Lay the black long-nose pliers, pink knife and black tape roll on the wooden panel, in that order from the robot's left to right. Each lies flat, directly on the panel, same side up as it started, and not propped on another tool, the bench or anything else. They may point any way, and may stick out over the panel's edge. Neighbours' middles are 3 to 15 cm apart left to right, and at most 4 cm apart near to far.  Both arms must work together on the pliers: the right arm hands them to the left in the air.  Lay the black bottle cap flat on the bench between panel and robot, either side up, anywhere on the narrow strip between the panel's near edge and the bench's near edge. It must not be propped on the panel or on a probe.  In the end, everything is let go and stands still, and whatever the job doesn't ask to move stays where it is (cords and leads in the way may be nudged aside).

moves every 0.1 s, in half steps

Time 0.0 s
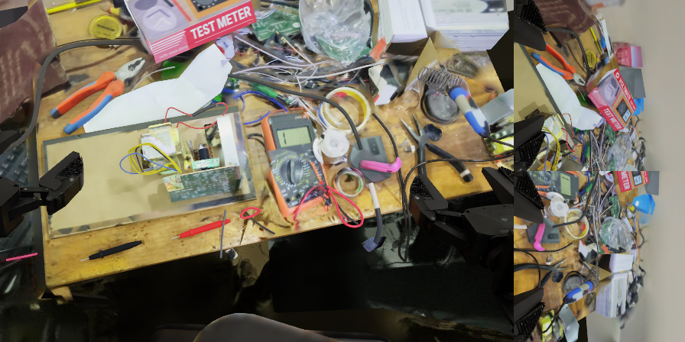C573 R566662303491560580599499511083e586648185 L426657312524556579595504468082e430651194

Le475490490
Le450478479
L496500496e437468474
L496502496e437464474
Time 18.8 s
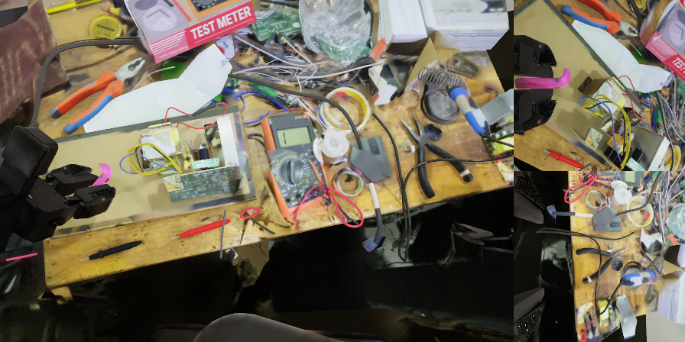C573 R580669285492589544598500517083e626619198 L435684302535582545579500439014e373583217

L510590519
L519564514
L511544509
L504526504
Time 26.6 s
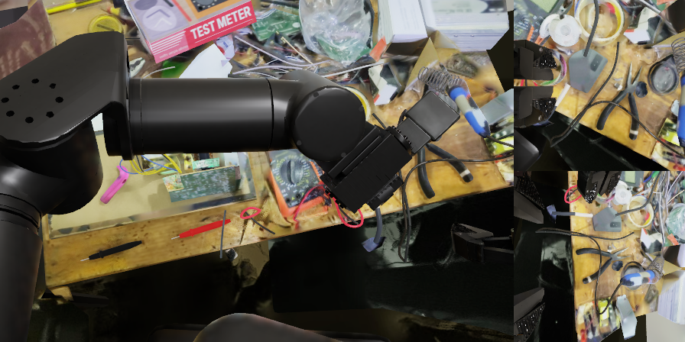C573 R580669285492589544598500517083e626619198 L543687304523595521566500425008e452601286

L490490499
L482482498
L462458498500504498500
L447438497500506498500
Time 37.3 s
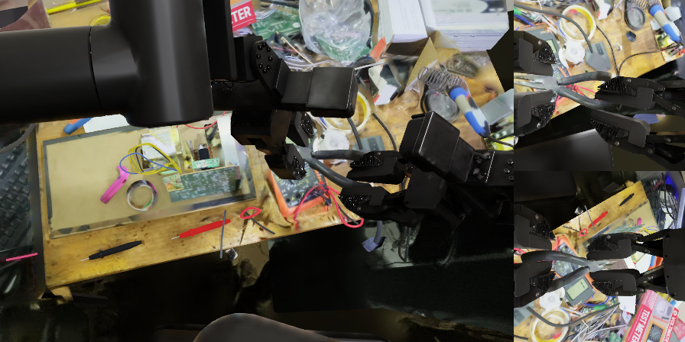C573 R530663296441577524537500593016e626562245 L515665307542590492480500402021e418583282

L500500500500500500480
L500500500500500500480
L500500500500500500480
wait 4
R500500500500500500514
R500500500500500500510
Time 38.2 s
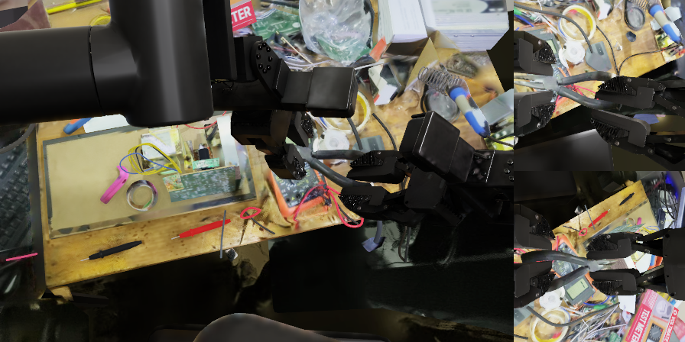C573 R530663296441577524538500593016e626562245 L515665307542590492480500402021e418583282

R500500500500500500509
hold
hold
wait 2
R508490495500504500500
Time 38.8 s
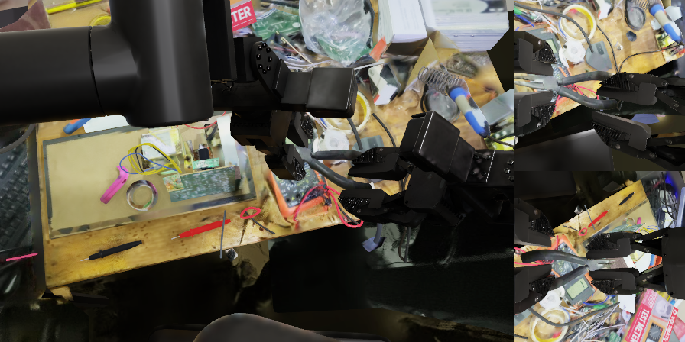C573 R531663296441577525538500592025e627562243 L515665307542590491480500402021e418583282

R515478493500506500500
R533462485500516500500
R546452480500524500500
R544474478500534500509 L491494495500494500490
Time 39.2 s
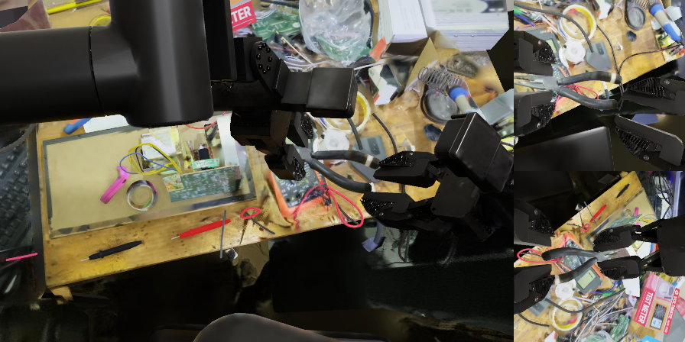C573 R539657294445577533552500586026e633567230 L515665307542590492480500402021e417583282

R540500480500544500509 L481488488500488500490
R540518474498548500514 L457474474500474500490
R538520474498550502510 L438462462500462500490
R533520483498550502514 L420462457498454500490
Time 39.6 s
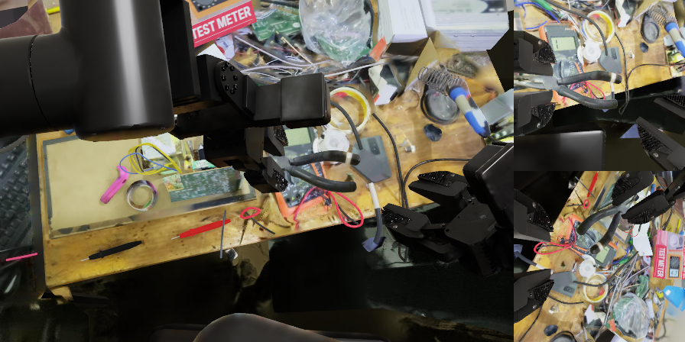C573 R547659291459577548576500565038e637584215 L507661303542591499498500400021e410583278

R531520489498548502510e496556462 L412468462498452500490
R530524499496548500509 L399484469498450500490
R528528503496550500505 L395494476500450500490
R527532512496550498500e489388616 L389502478498448500490
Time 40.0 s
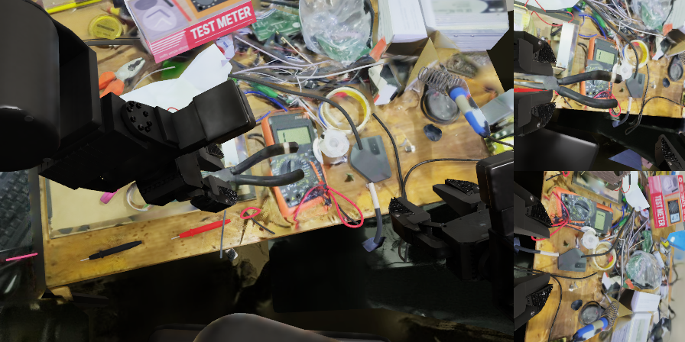C573 R555663293481577561596501528049e636584218 L484657296538591516538500407021e391585262

R525538512494550501500 L391502476498448498490e422484395
R524540522494552501500e459456640 L389504478498448500490e429482386
R519540526494550501500 L387504476498450502490
R517534533496548500500 L392510482498450500490
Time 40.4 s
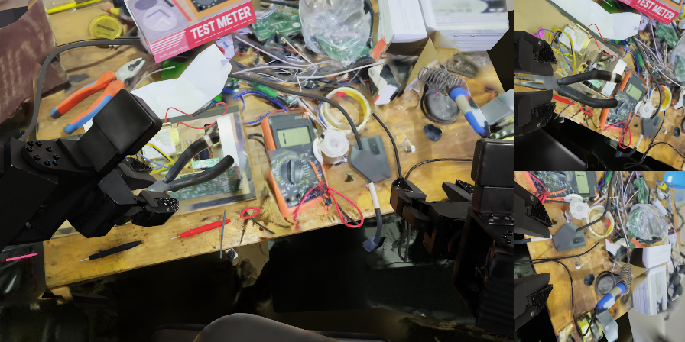C573 R561669299505579562600501491049e629575243 L462658292530591528569499427021e378582239

R517532535496548500500 L394516486498448500490
R517530537498550500500 L398530487498448500490
R518528539500550500500 L405540491498448500490
R518534541498550500500 L405554499498448502490
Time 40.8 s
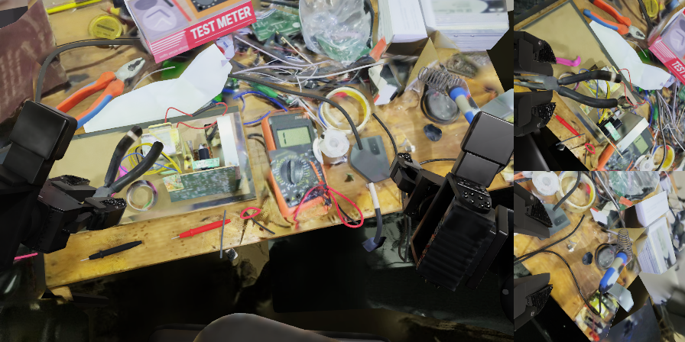C573 R566675307527580554589500455049e618582259 L442664292518591537591499458021e373582220

R520536544498550500500 L410562504498448502490
R524546558500536502500 L410572506496448500490
R526558568500522502500e461518532 L410576508496448500490
R533564573500514498500e466516527 L419582510496452500490
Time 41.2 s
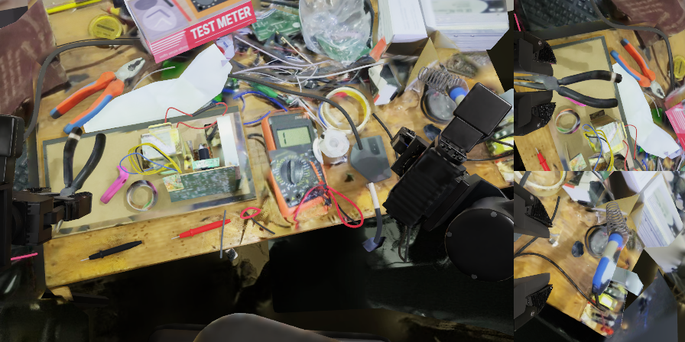C573 R571686318538581545576500436049e610588267 L424677295504591540600499493020e373582214

R531562575504508498500 L429588509498458500490
R527548552502506500500 L457594508498474502490
R517532531 L478598506496488502490
R503514516 L496574500
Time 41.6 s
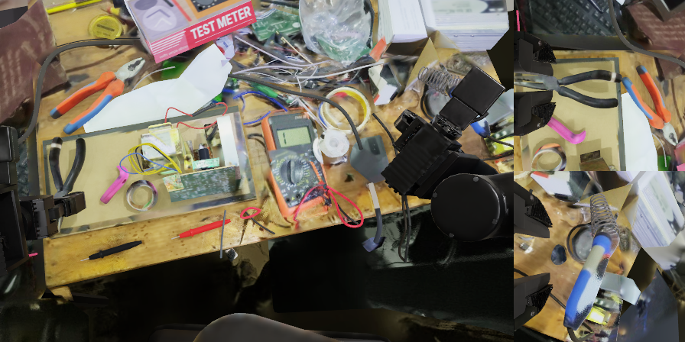C573 R576694328540580545574500433049e607592268 L417694297497592539599499510020e374586219

R499506506 L498552496
R496502500 L500530498
L500520498
Re493494507 L498508500500502500515
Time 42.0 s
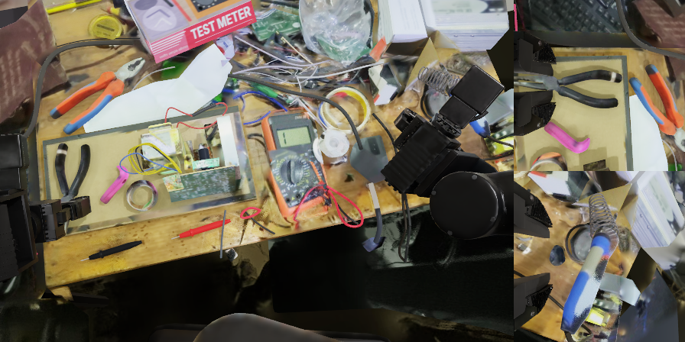C573 R576694328540580545574500433049e607592269 L417700297497592539599499510021e374588222

Re493494507 L500506498500502500515
R500500500 L500500500500500500513
L500500500500500500506
hold
